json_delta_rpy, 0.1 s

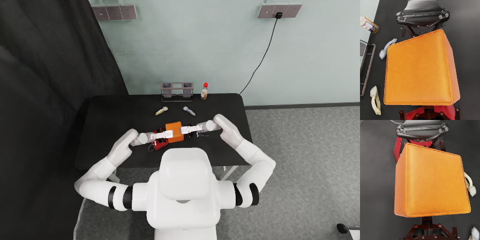R 438 -28 122, 22 65 -73, 90 15 41, 0. L 417 91 118, 43 -53 -73, -90 -17 -41, 0. Camera -111 23 1227, 50 -2 -87, -3 -100 1

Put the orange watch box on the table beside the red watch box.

{"right": {"position": {"x": -2.4, "y": -14.9, "z": -0.4}, "rotation": {"roll": 0.0, "pitch": 0.0, "yaw": -1.5}}, "left": {"position": {"x": 1.4, "y": -13.9, "z": -0.5}, "rotation": {"roll": 0.2, "pitch": 0.1, "yaw": -1.8}}}
